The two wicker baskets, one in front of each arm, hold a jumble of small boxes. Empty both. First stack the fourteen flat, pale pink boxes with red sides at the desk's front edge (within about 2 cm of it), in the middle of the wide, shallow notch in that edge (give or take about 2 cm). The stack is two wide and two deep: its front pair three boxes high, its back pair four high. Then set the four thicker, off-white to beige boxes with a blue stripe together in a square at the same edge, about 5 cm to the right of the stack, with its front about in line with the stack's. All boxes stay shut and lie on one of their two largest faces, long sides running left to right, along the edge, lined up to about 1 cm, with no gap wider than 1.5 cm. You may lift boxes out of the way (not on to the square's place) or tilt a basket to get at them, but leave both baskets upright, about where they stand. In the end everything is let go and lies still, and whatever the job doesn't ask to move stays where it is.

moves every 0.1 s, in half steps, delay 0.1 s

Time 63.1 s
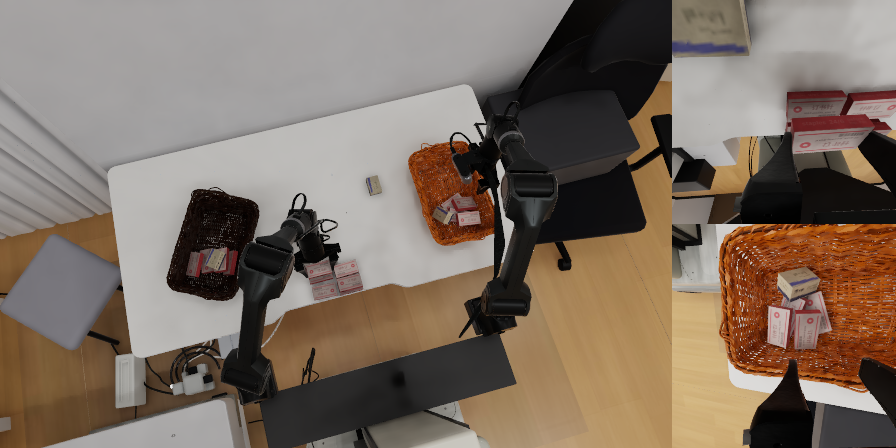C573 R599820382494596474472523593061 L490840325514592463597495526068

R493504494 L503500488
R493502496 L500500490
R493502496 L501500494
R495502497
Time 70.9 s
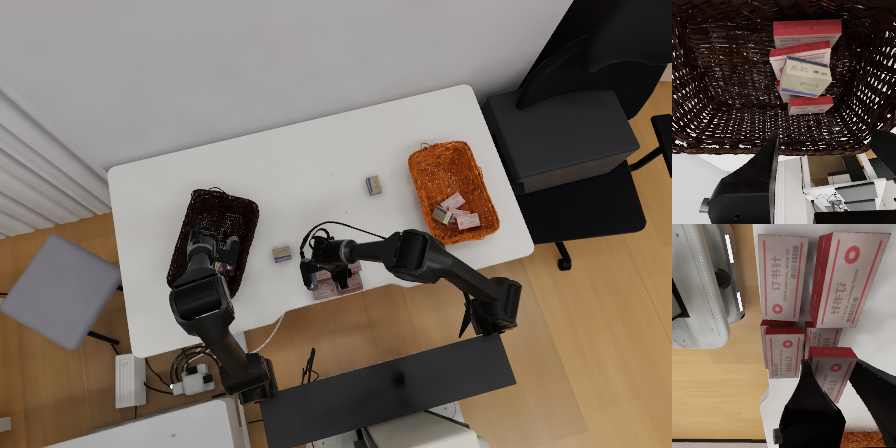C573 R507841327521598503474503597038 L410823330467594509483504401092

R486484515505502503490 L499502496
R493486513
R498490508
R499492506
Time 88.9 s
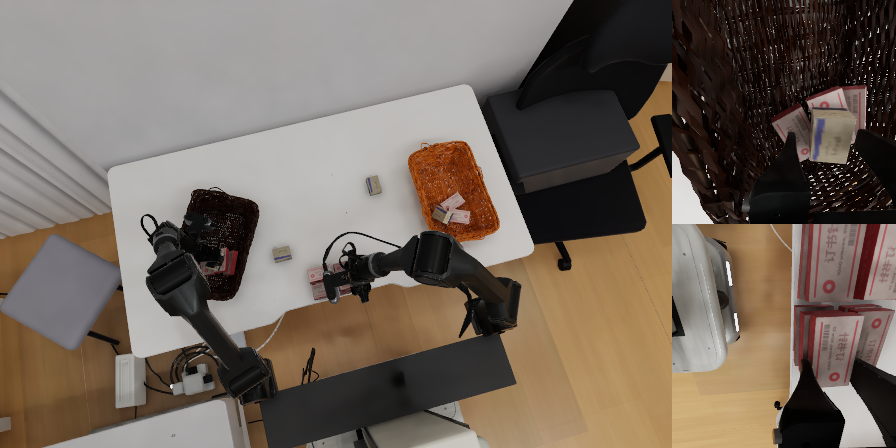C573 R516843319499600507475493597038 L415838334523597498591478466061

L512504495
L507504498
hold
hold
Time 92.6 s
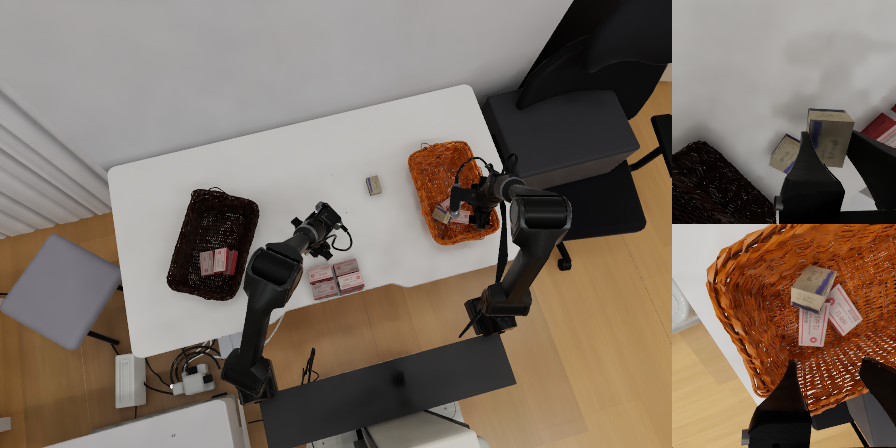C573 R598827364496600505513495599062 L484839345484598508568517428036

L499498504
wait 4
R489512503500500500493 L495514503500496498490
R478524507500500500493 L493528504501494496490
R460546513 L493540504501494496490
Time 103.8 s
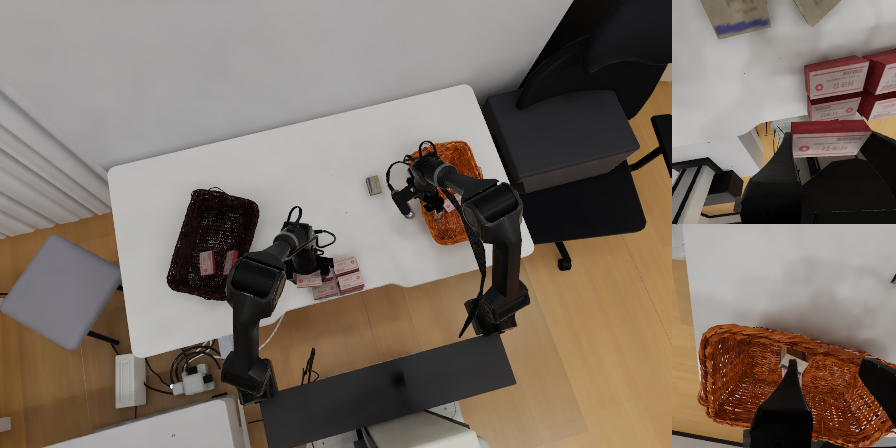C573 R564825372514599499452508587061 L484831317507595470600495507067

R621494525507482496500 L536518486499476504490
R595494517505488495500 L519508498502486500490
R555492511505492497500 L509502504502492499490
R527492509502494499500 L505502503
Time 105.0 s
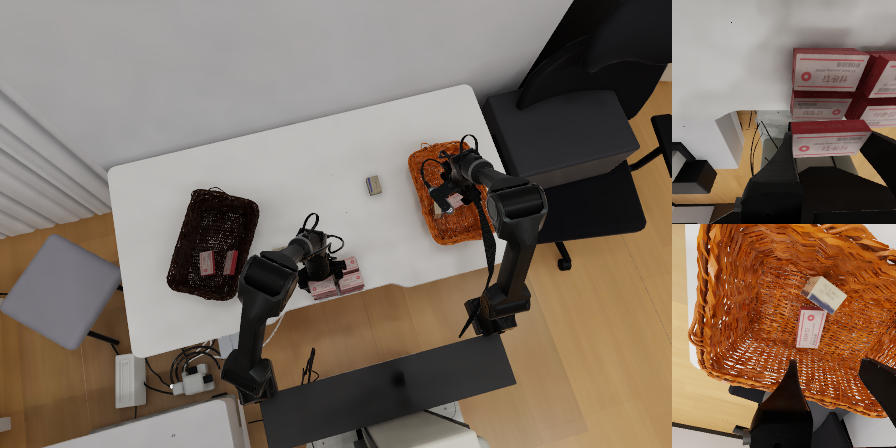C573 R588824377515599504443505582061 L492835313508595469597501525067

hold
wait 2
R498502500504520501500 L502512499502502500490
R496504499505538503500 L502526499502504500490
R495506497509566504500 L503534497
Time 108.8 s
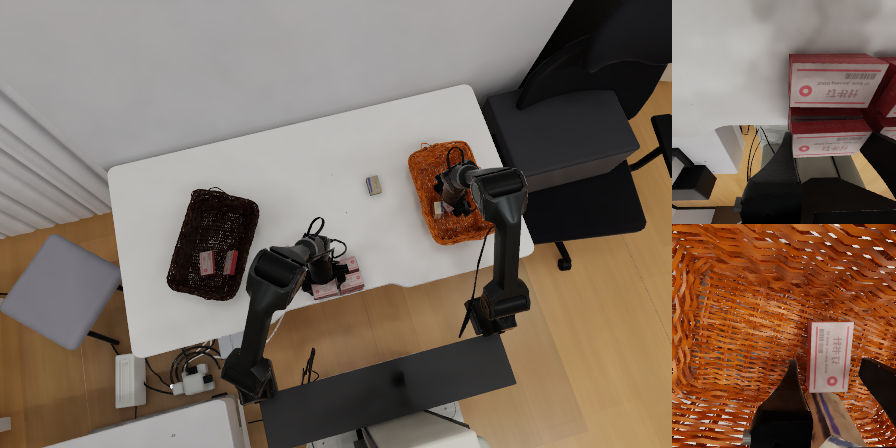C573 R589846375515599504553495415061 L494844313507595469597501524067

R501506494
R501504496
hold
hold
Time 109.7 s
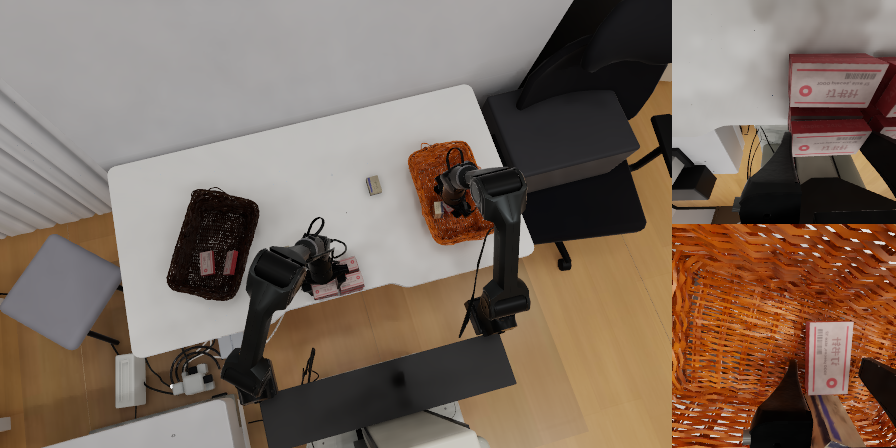C573 R589847374515599503552494415061 L494844313507595469597501524072

R499500504502500500460
R499498504502500500460
R499498504502500500463
R500498502500500500463
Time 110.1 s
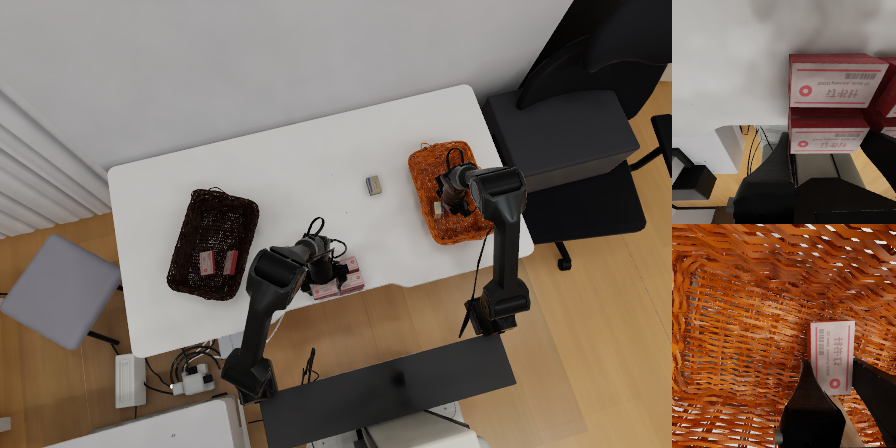C573 R589847375515599503552494415038 L494844313507595469597501524073

R500500502500500500463
R498488500 L497492497
R497474497498498500490 L495484495498502501500
R497442497498488500490 L495470495
R497412497496476501490 L493456494
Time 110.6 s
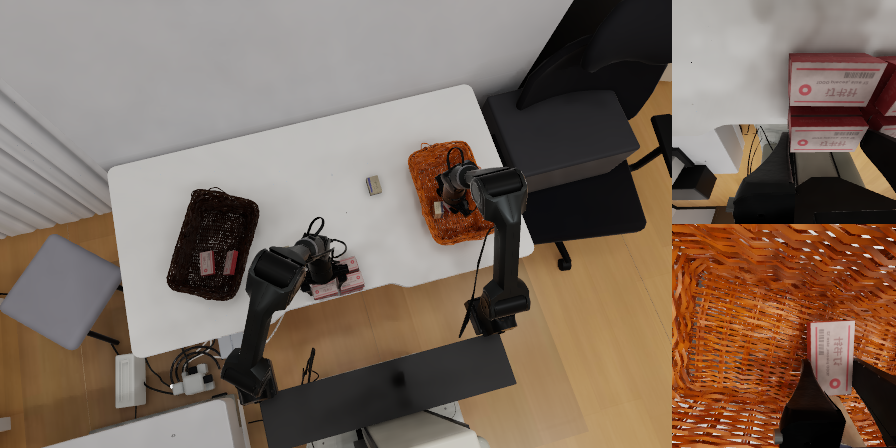C573 R589845375515599504553495415038 L494843312507595469597501524073

R486386490493450502490 L466428506506504499500
R475372486491428504490 L437404515511506498500
R442400476491412504490 L399414535515508497500
R413432469490406506490 L373436549516508500500
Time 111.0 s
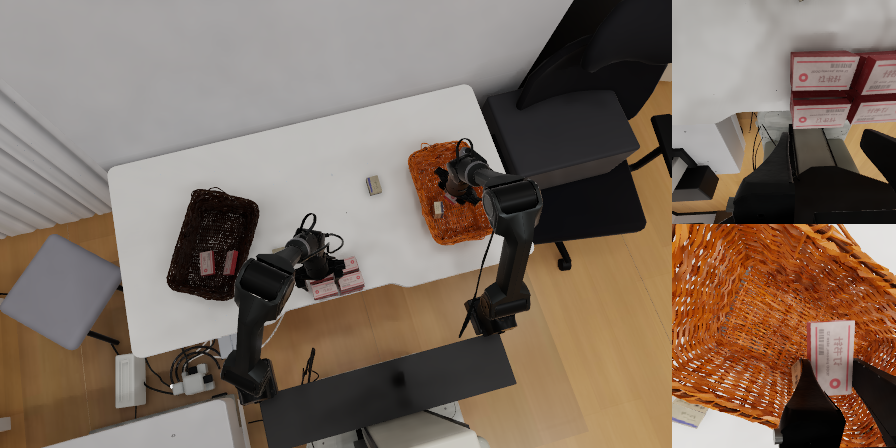C573 R587828376512599507574496433038 L490831315509596473597497522073

R383468457492402506490 L357468562518508502482
R372486452494402507490 L354490565517508504482
R370494444495402505490 L350498560517510506492
R371494438497402505490 L348498560519510507500
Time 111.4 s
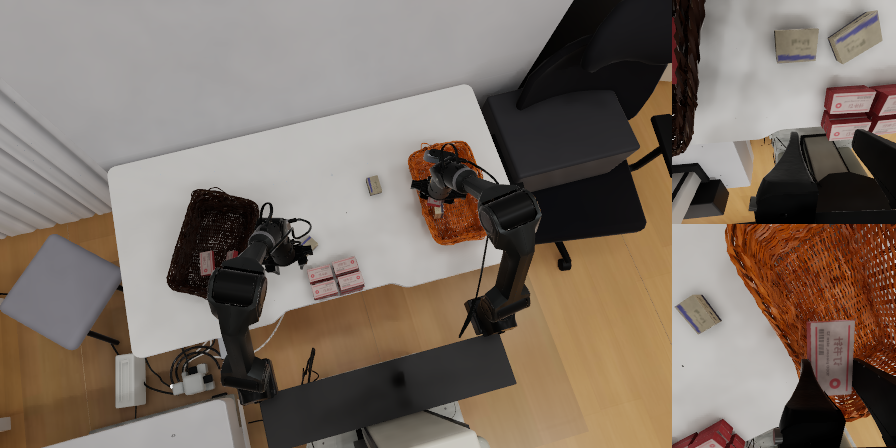C573 R570822371505600507598497482038 L468825325509598481598495520056

R375494430499402506490 L342498550518508511500
R376492427500402508490 L340500539516508512500
R376496425502402509490 L338500524513508513500
R376498425502402509490 L337498512511510513500
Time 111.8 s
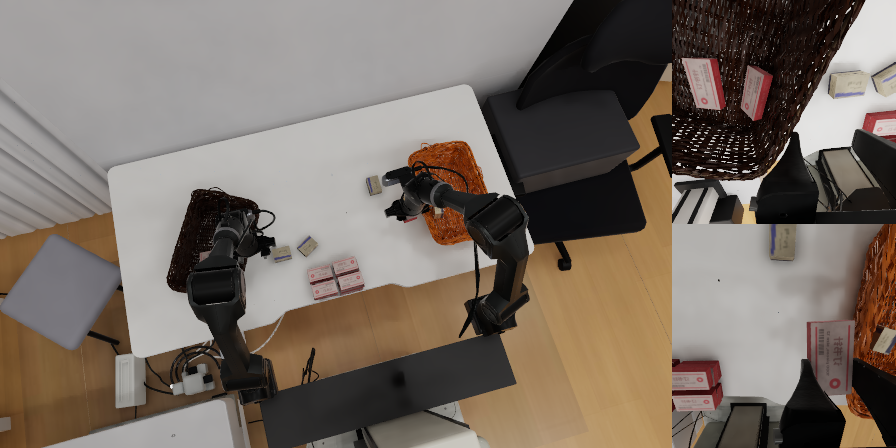C573 R550822360499600506593499537038 L443825332505599489599497517056

R372502426504402509490 L348496500509508513500
R368510427503402511490 L358496492509508514500
R356518434503402511490 L389496490505504512500
R347524436505402514490 L414498489504504509500
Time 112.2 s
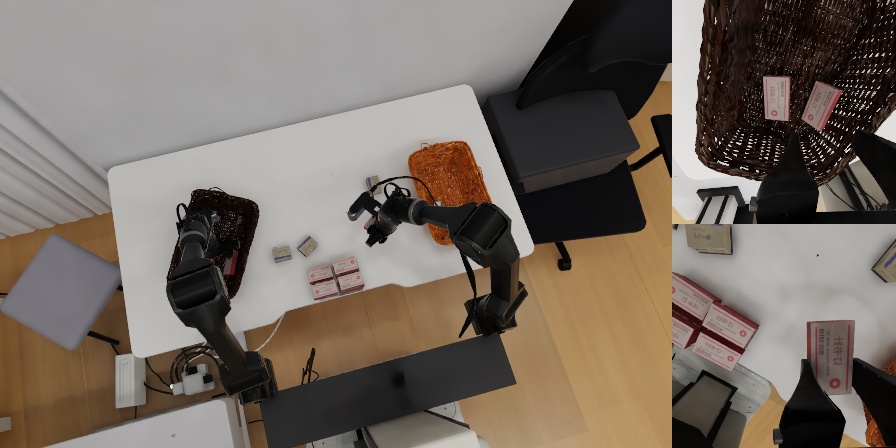C573 R530824348492600504559502581038 L420824332500600493599501514056

R346530430505406514490 L448498495502502507500
R350534424505408514490 L471500499503502505500
R365534420505418514490 L485500503
R380530419505424514490 L489500503
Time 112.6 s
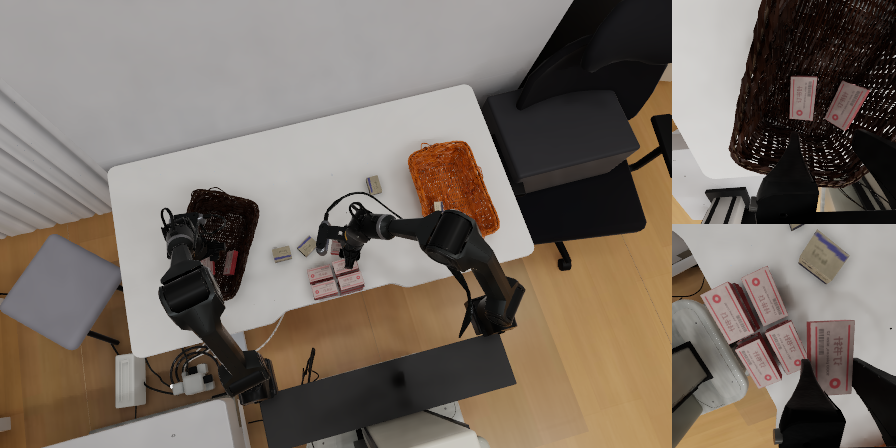C573 R507831337486599499510502600038 L413824330498600494599503514056

R409520433505444512490 L491500502
R430512448503460511490 L491500502
R456502471502478509490 L491500502
R471496485501490506490 L494500501
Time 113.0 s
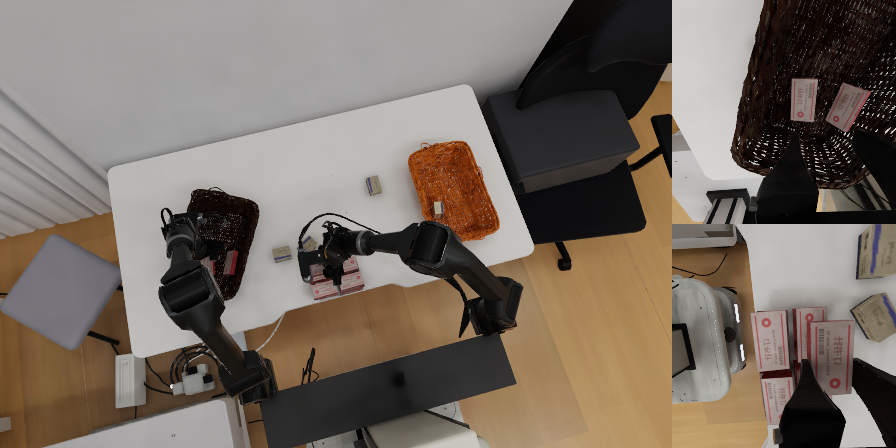C573 R495836327483598496479501598038 L412824331497600495599503513056

R479492493501496506490 L496500501
R481492493
R481492493
R483492492
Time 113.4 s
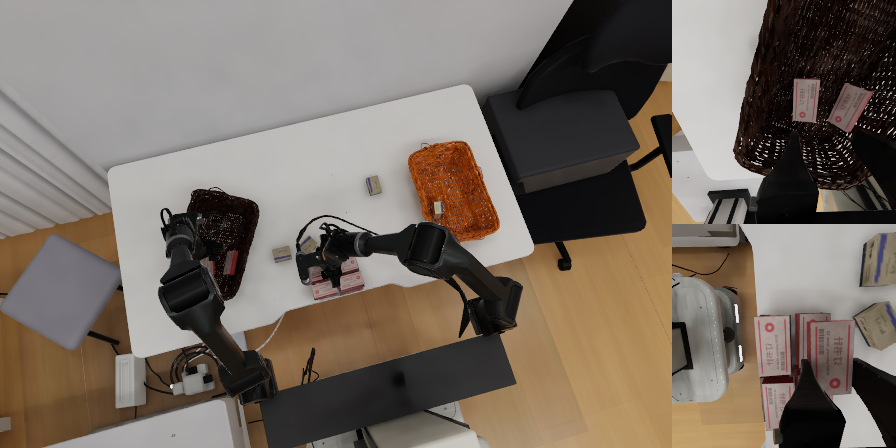C573 R494836326482598496477500597038 L412824331497600495599504513056

R485494494
R491496496
R494496499
hold
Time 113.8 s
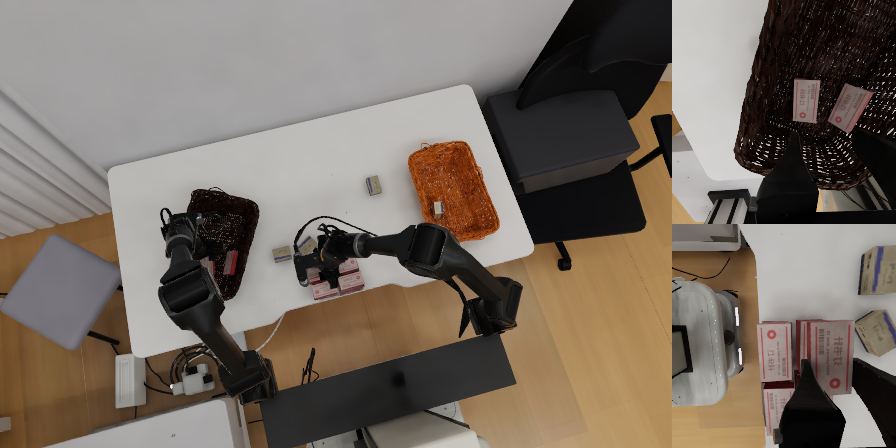C573 R492835325480598495476500597038 L412824331497600495599504513056

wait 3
R501512502500502498490 L505518505507502496507
R501526504502504499490 L510536511516502492507
R501534504 L504566501528500494500
R501536502500504500490 L499590487533496498500
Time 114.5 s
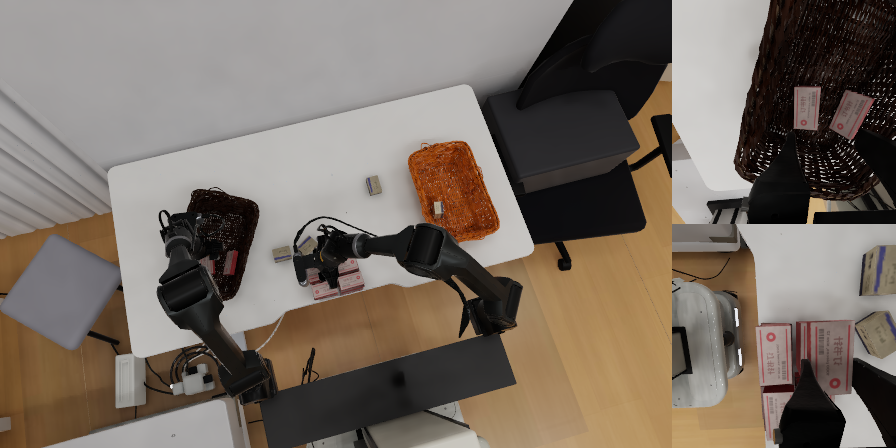C573 R491837325480598496477500597038 L411827333498600502599502511062

R501530502 L494588484524494502500
R503526503 L489574487514494503500
R507520498 L495552495505494503500
R513514491 L502540499
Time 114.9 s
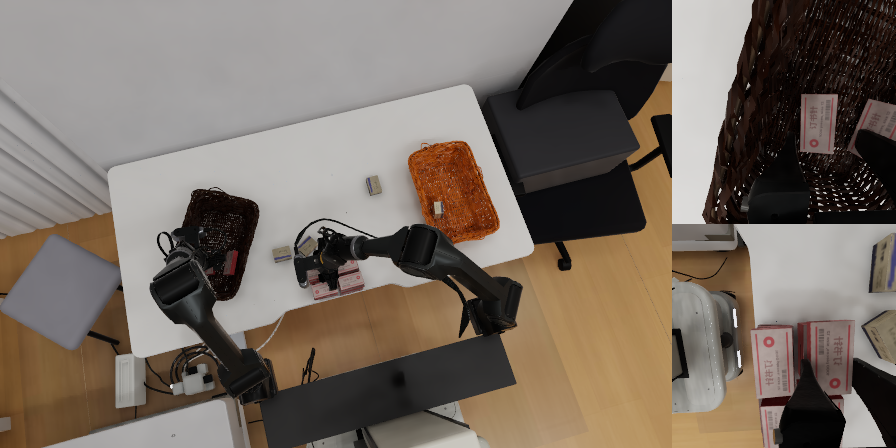C573 R491842325480598496478499597038 L410841331497599515599501513062

R513510491 L507532498
R514508491 L509528496
R512504495 L507518496
R511504497 L507508496
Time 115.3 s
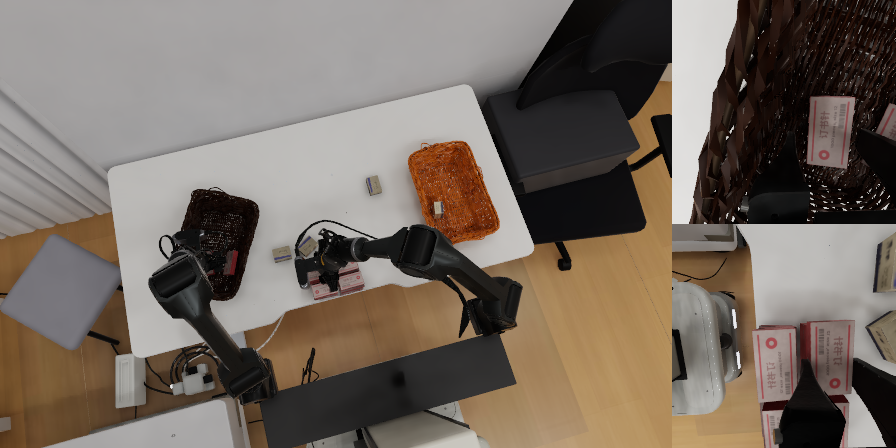C573 R492843325479598497477499597038 L409845331496599515599502515062

R511504497 L507502498
R509504498 L509502498
R507502498 L509502498
R504500499 L507502498
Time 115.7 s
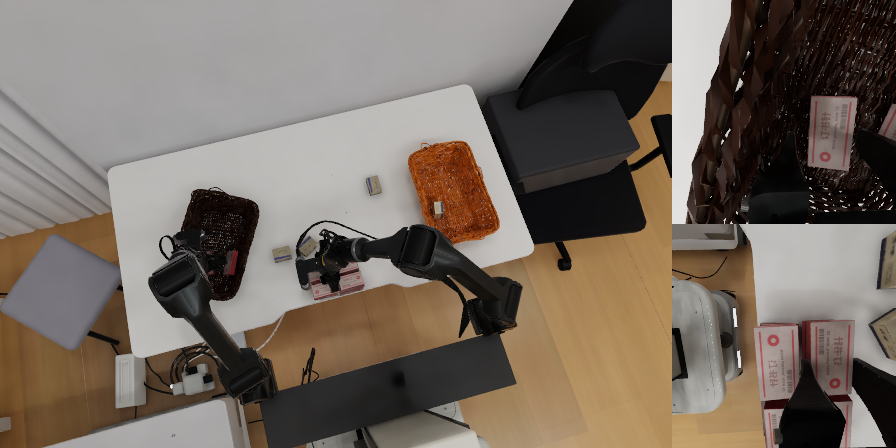C573 R492843324480598496477499597038 L409846331496599515599502514062

L507502496
L507502496
L505502495
L503500497
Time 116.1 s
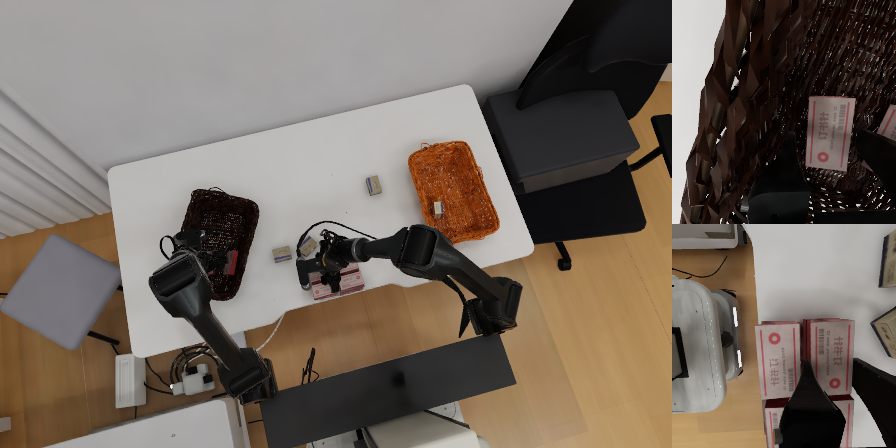C573 R493844324480598496477499597038 L410846331496599515599501515062

hold
hold
hold
R500500500500502500514 L500500500500502500460
R500500500500502500505 L500500500500502500460
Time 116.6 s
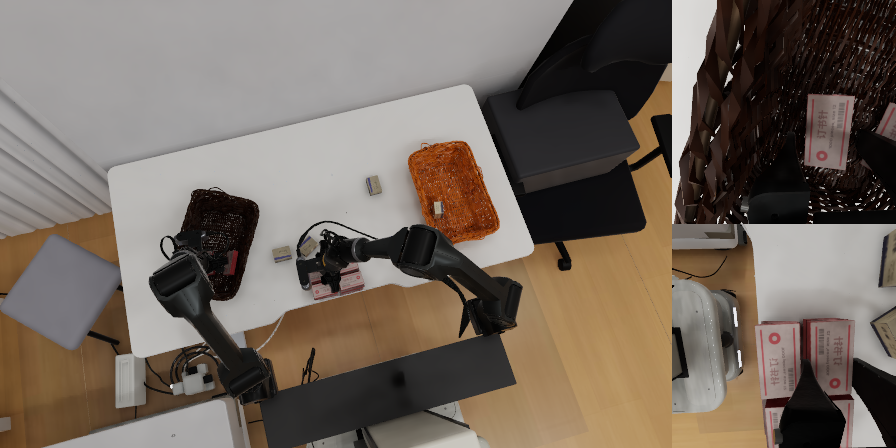C573 R493843324480598496478499597038 L410847331497599515599501515055

L500500500500500500460
L500500500500500500462
L500500500500500500462
L500500500500500500462
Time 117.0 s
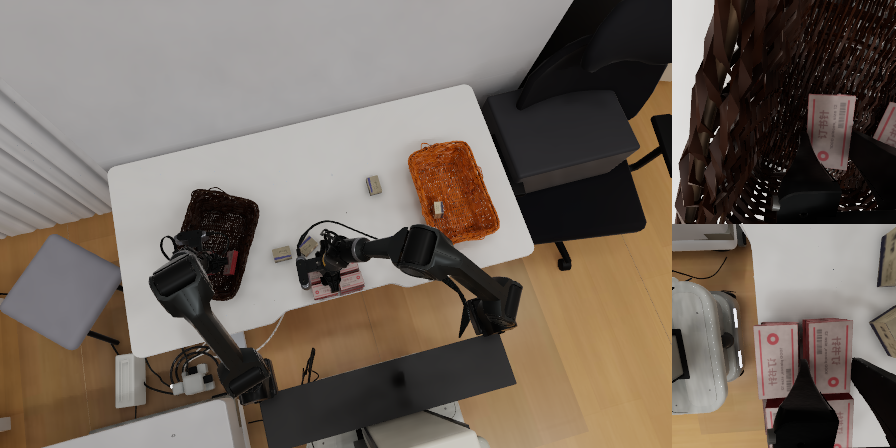C573 R493843324480598496479499598043 L410847331497599515599501514039

hold
R504494499 L501488496
R507488498500498498500 L501476494499500498490
R506472499 L515446497498510500490
R506460499499500496500 L529420501498520500490
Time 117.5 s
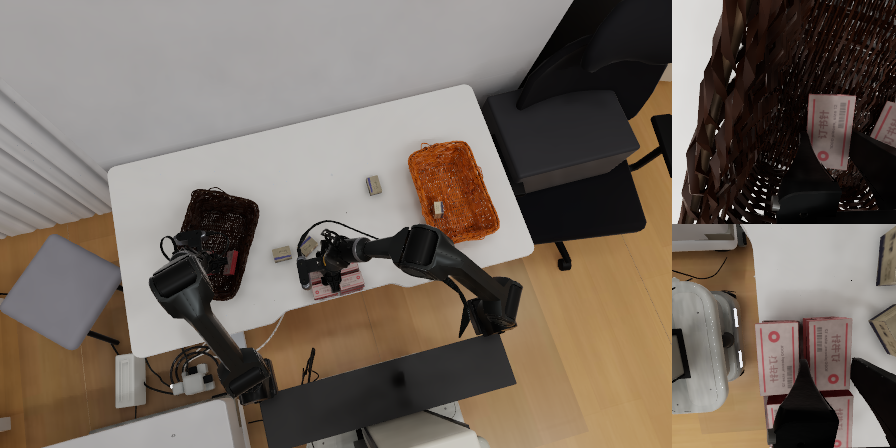C573 R493842324480598496479499598043 L410845331496599515599501515039

R536430515495526488500 L555402501498538501490
R563408530492550482500 L580396501500552502490
R592414561491572479500 L607416501499562504490
R613434587491580477500 L623438503499566504490
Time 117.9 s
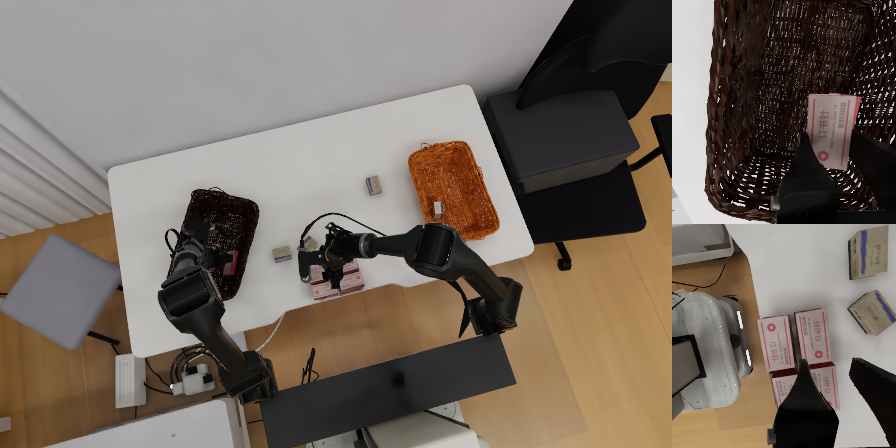C573 R497830326482598497495502600043 L420829332499599516600502494039

R625470604492578475500 L635464504501568504490
R628492609494574476500 L637480504503568505490
R633506604493570478500 L640492501503566505490
R638510600493570478500 L640496499505564505490
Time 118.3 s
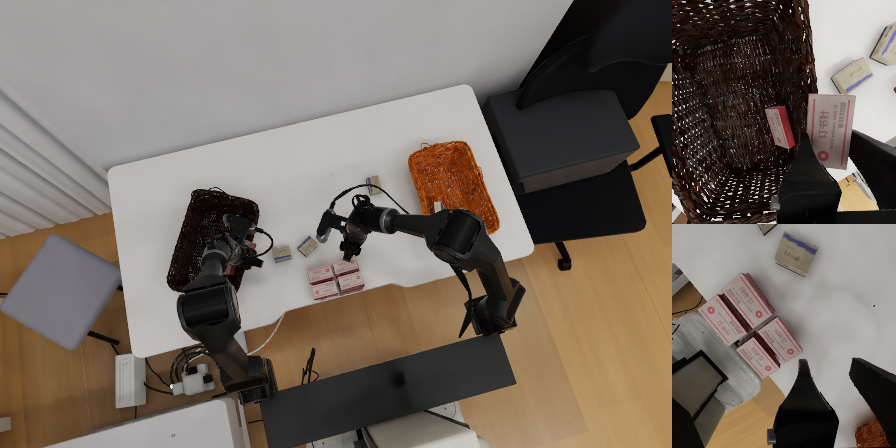C573 R515823343492600499538504592043 L443823332505599516591503458039

R645510589493570480500 L640500501507562506490
R649508580493570480500 L637504503509560504490
R655506566491570479500 L639510505509556504490
R657504557491572479500 L641518505507554504490
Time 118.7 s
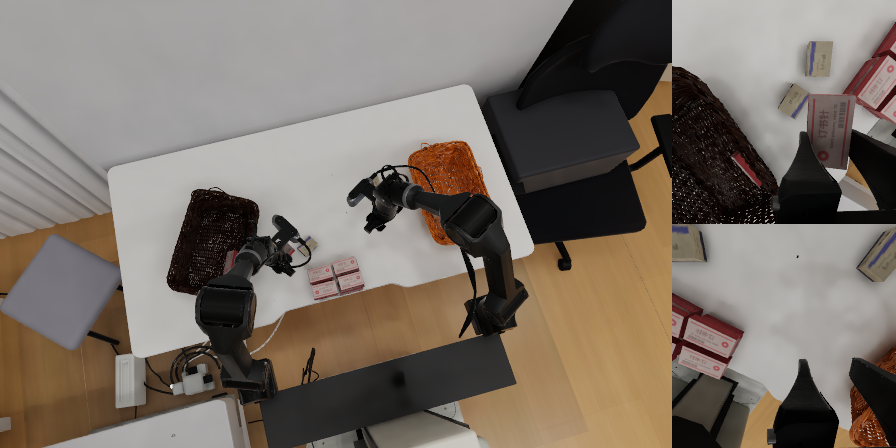C573 R538825358501600497572501569043 L467824331508598516570505429039

R663502542489574479500 L643522506508552502490
R666502530488576481500 L646522511508548500490
R659500516488570481500 L637522503508542500490
R649498505488566483500 L631522495508540500490
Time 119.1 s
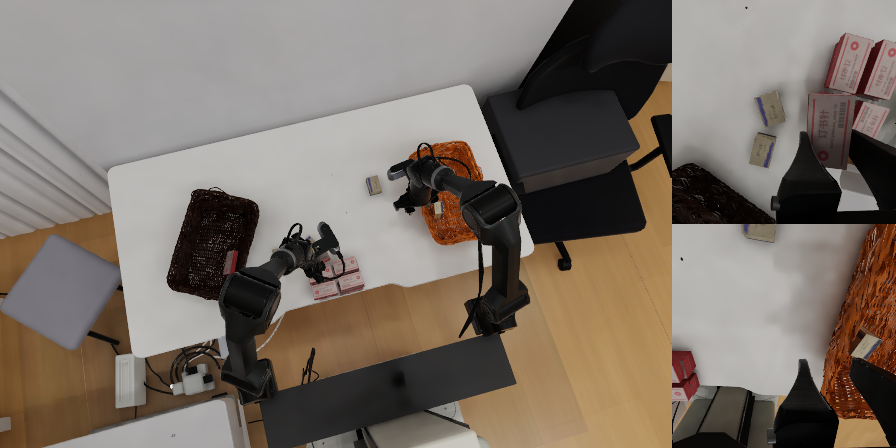C573 R563825366508599491594496533043 L491828329512598514546507411039

R616498495489550485500 L602516494508530500490
R589498491491538487500 L577510496507522498490
R554498490494522492500 L544504505505512497490
R529498491495510495500 L522498510505506497490
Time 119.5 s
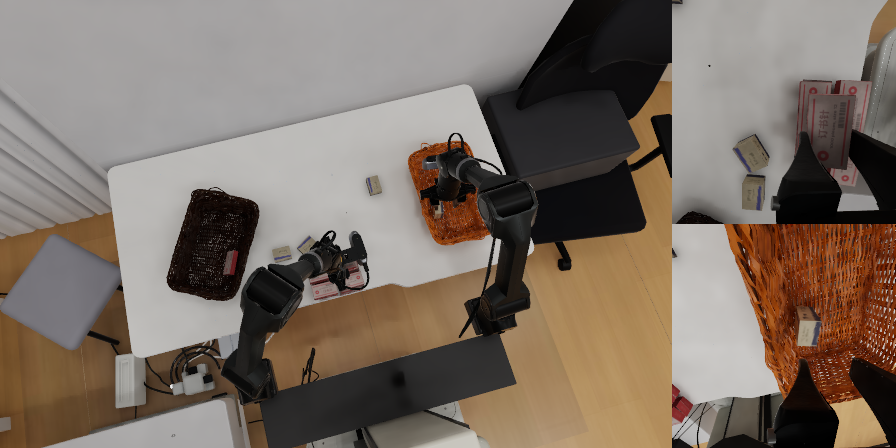C573 R580825367511598485599490506043 L506832326514598514530509405039

R516498492495504497500 L511496513
R512498493 L509496513
R512498493 L509496513
R512498493 L510496511
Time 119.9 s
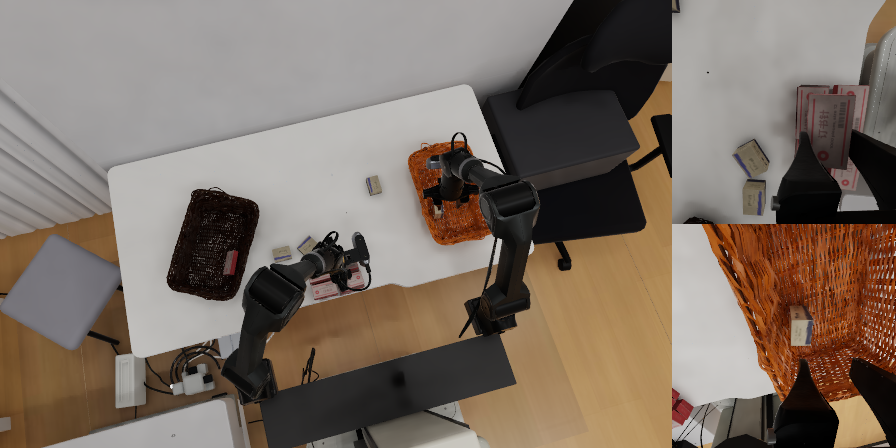C573 R582825367511598484599489503043 L507832327515598514529509405039

R510498494 L508496510
R507500498 L505496505
L503498503
hold
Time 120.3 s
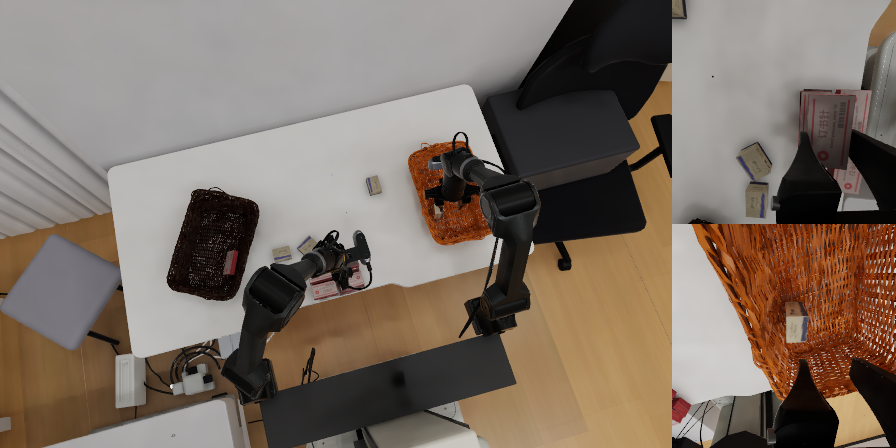C573 R583825366512598482599488503043 L508832328515598515529510405039

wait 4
L500510502500502502490
L499520504
L499528506
L499530506
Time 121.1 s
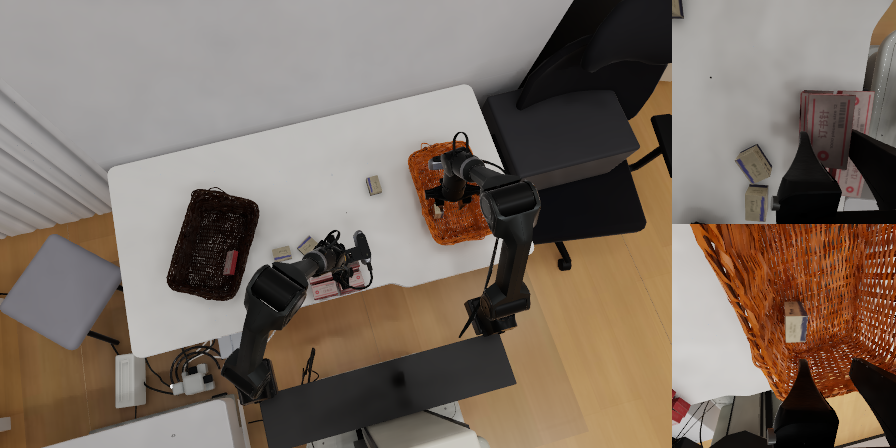C573 R583825366512598482599488503043 L508834328515598515528510405039

L497528505
L495524505
L495518505
L493516502
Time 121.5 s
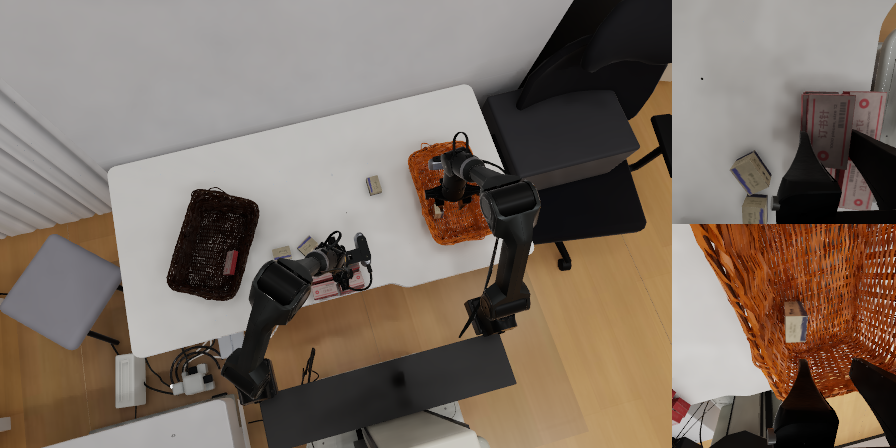C573 R583825366512598482599488503043 L508838328515598515527510404039

L494510501
L494506501
L492504500
L492502500
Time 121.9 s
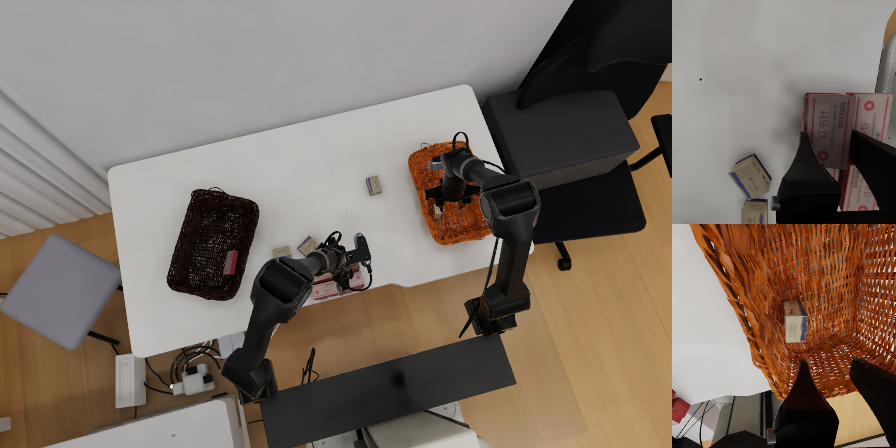C573 R583825366512598482599488503043 L509839329515598515527511404039

L492502500
L492502498
L494502499
L497502497
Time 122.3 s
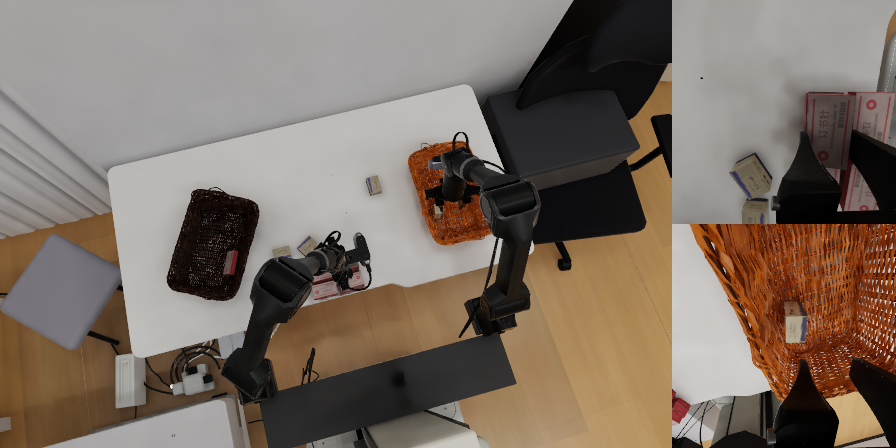C573 R583825366512598482599488503043 L508840329515598516527511404039

L497502497
L497502497
L497502497
hold
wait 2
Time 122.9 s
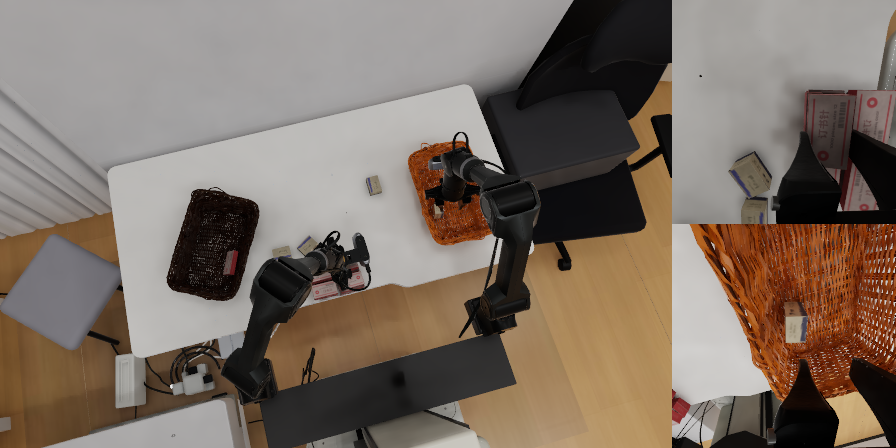C573 R583825366512598482599488503043 L508840329515598515528511404039

hold
L500500500500498500514
L500500500500498500511
L500500500500500500508
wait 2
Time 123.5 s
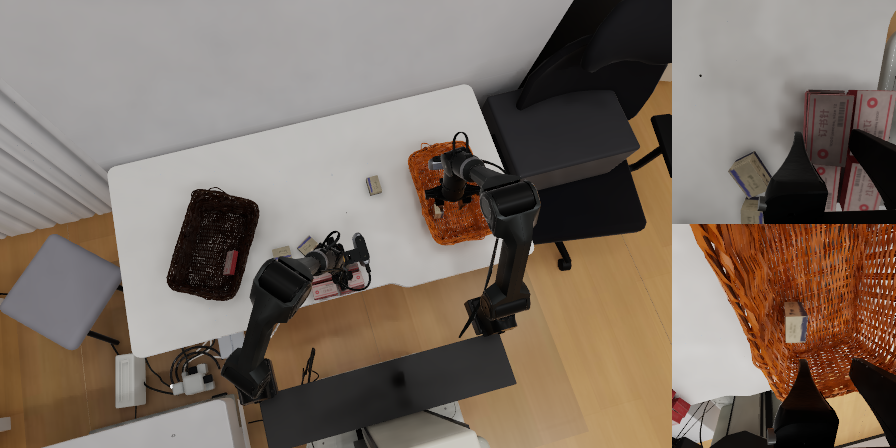C573 R583825366512598482599488503043 L508840329515598515528511405049

hold
L499492496
L498482493498502501500
L495462495498496501500
L494446499496490501500
L473436500488458497500
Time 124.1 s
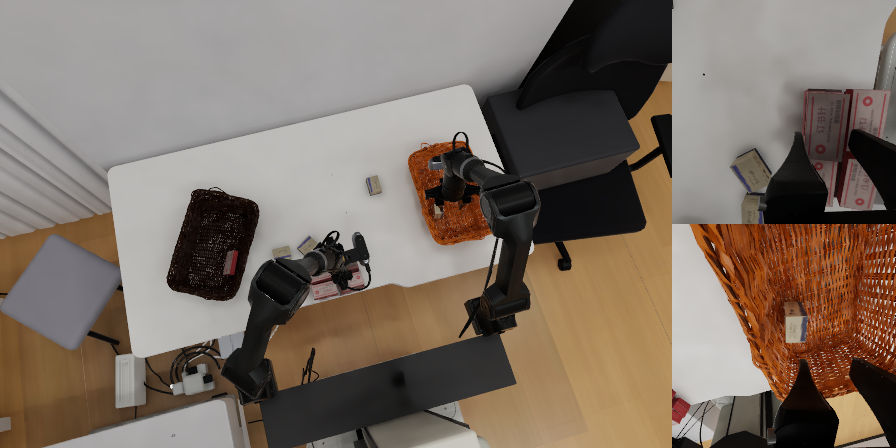C573 R583825366512598482599488503043 L507837329515598515530510405049

L454434501482430498500
L436442511478410497500
L422454516476402496500
L411470526476400496540
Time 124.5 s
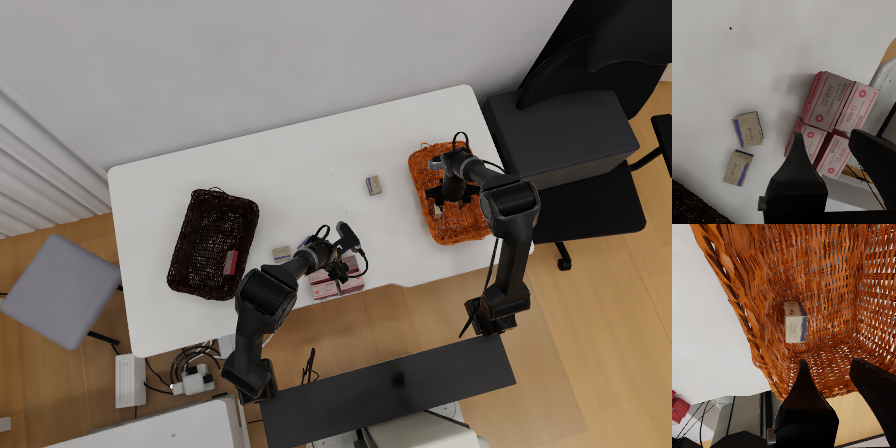C573 R583825366512598482599488503043 L500828329511599510563501422049

L406478533479400495540
L398486537481400495528
L394492536481398493508
L392494531481398493500
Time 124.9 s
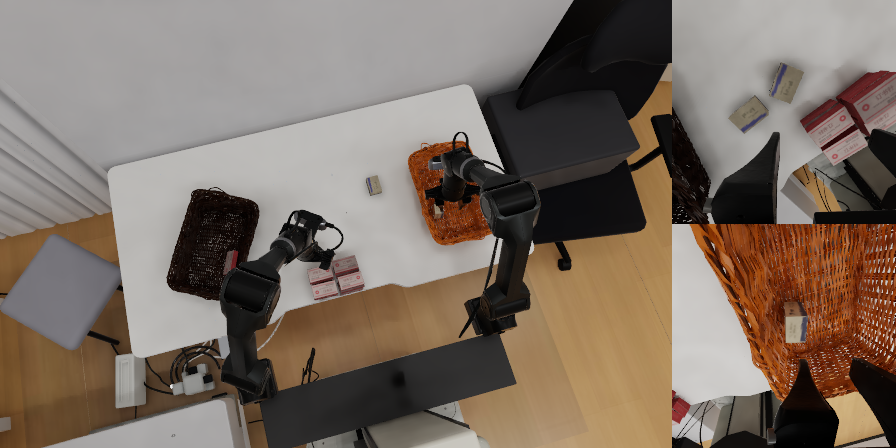C573 R583825366512598482599488503043 L482826334507600504595494468090

L389498524479398493500
L389500516479400493500
L390500510480400491500
L392500505480400491500
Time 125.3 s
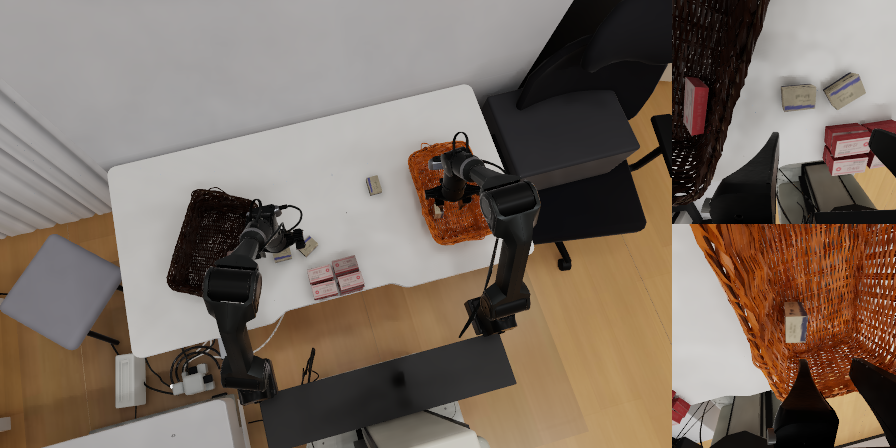C573 R583825366512598482599488503043 L463826337509600498596491526091

L391500500480400491500
L393498492480400489500
L392496486480400489500
L401494482482406489500
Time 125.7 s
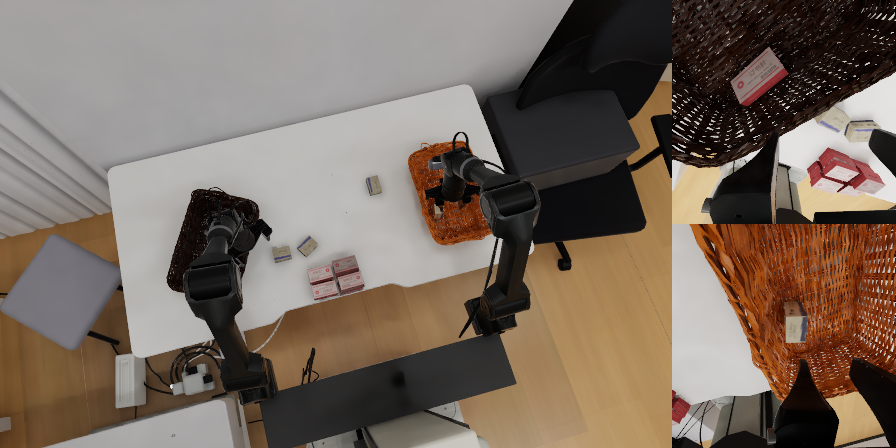C573 R583825366512598482599488503043 L443827336515599495566494575091

L408494482482410489500
L428494484486430490500
L446494487490448491500
L473494493493470494500
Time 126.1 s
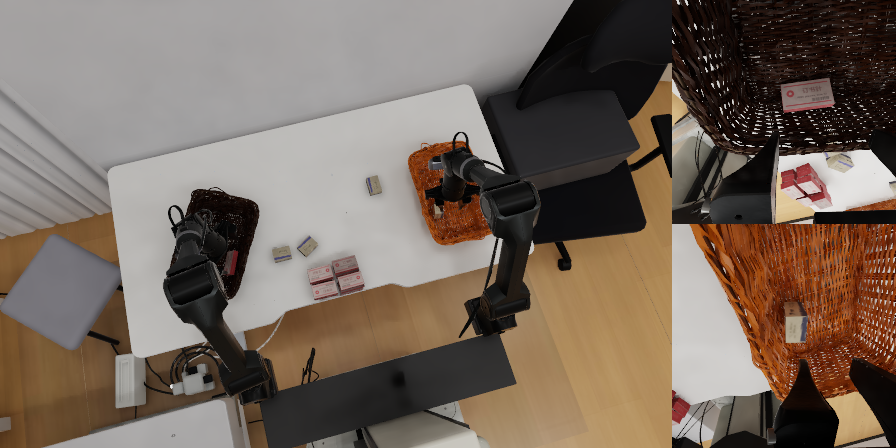C573 R583825366512598482599488503043 L428827332522597495524500597091

L492496500497486495500
L501496502
L503496505
L503496505
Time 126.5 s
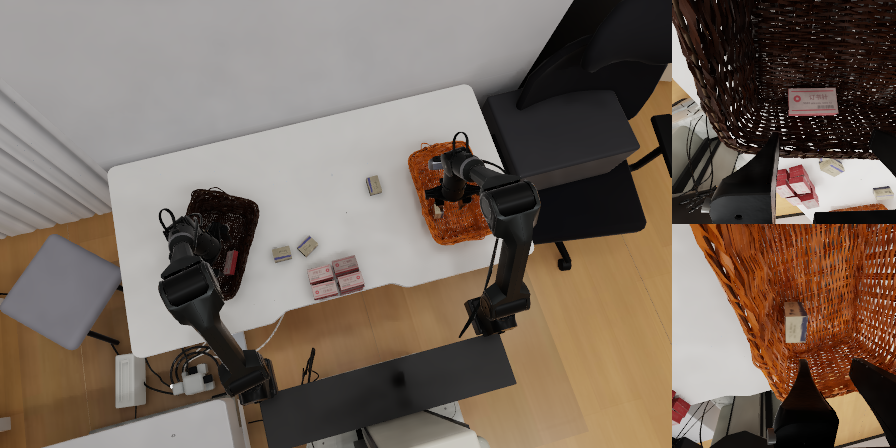C573 R583825366512598482599488503043 L426827331523597495515501599091

L503496505
L501496502
hold
hold
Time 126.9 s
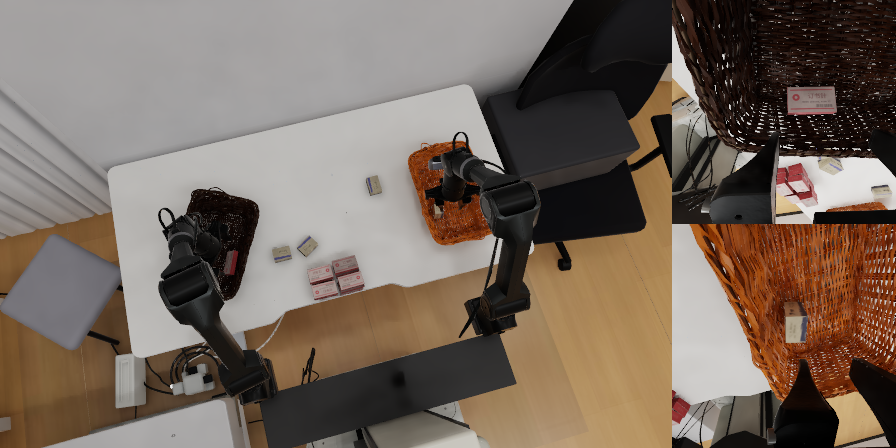C573 R583825366512598482599488503043 L426827331524597495515501599091

hold
hold
L495522503504500501500
L492544506506500501500
L490570506508500502500
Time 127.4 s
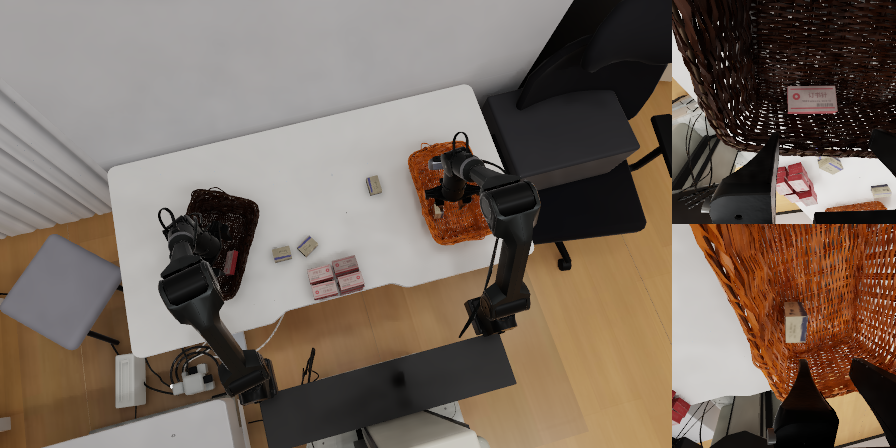C573 R583825366512598482599488503043 L426827331525597495514501599091

L492584500508498502500
L499574496
L507560496501500502500
L509542496
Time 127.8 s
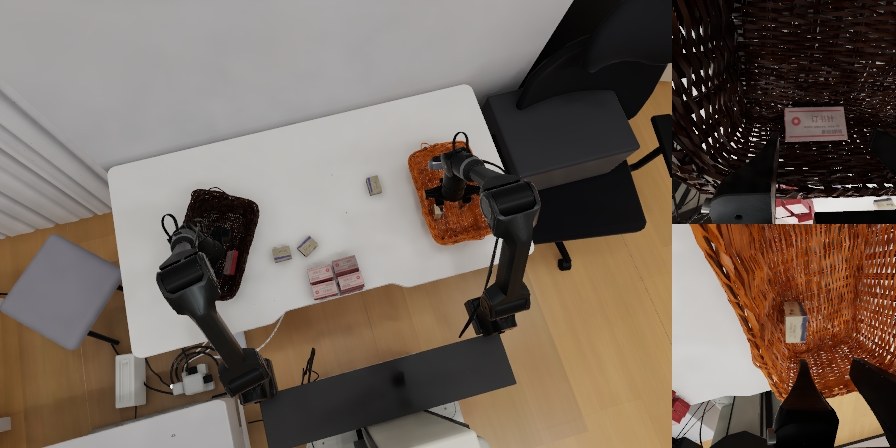C573 R583825366512598482599488503043 L425840332525597499513498599091

L508532494
L508520494
L506512493
L504506493
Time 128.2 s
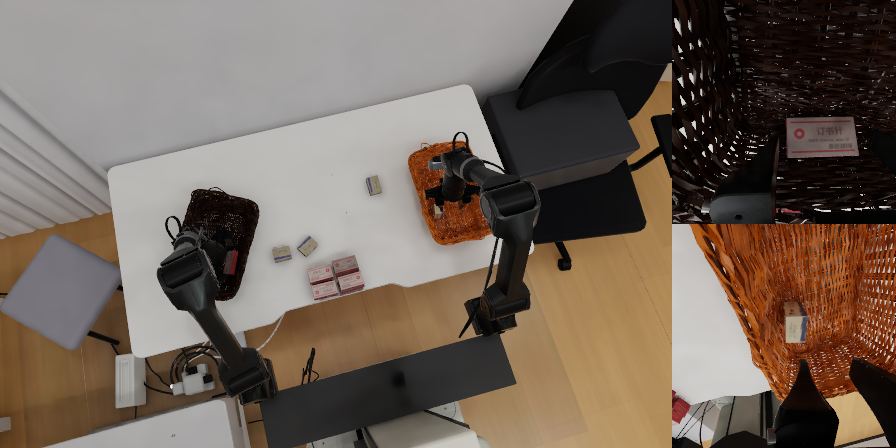C573 R583825366512598482599488503043 L426844332524597499513498599091

L504506493
L504506493
L503504495
L503504495
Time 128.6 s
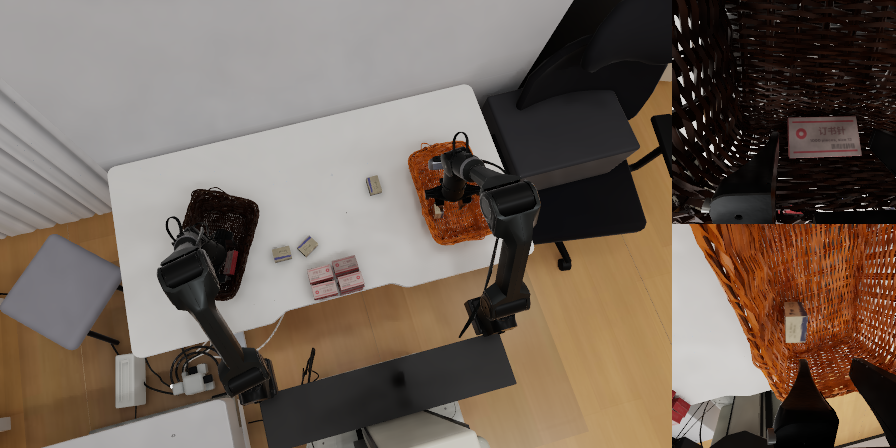C573 R583825366512598482599488503043 L426844332525597499513498599091

hold
hold
hold
hold
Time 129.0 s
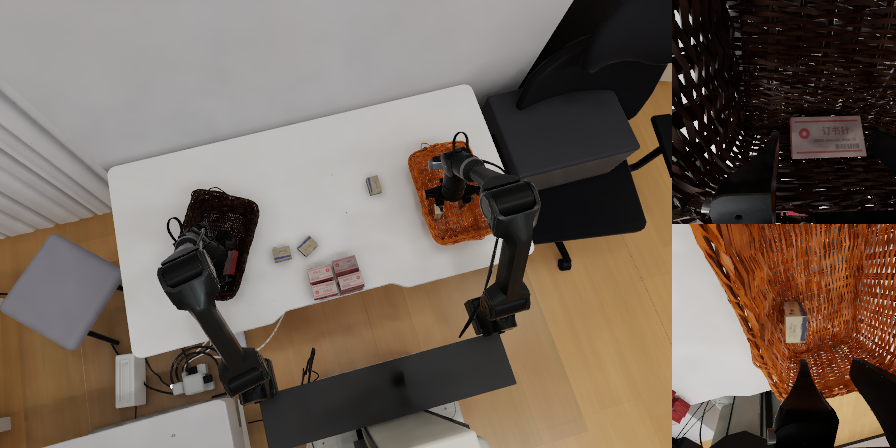C573 R583825366512598482599488503043 L426845331524597498514498599091

L500500500500502500460
L500500500500502500460
L500500500500500500460
L500500500500500500460
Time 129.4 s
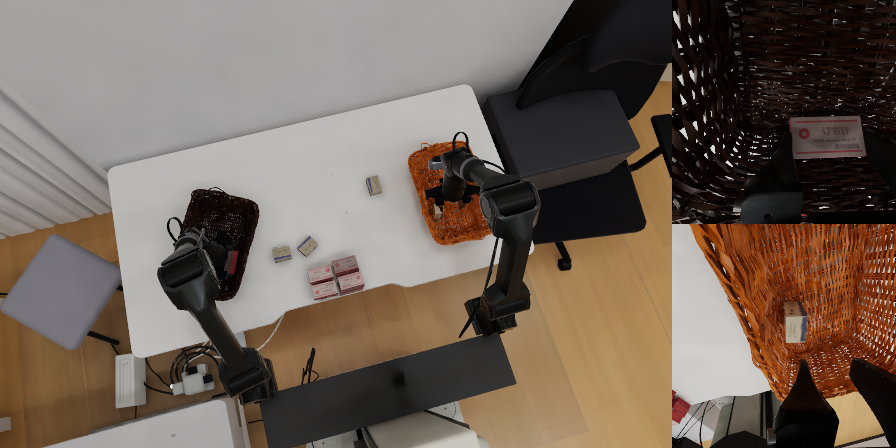C573 R583825366512598482599488503043 L426845331524597498514498599068

L500500500500500500460
L500500500500500500460
L496486499498498500490
L495474497
L499444504498502501490
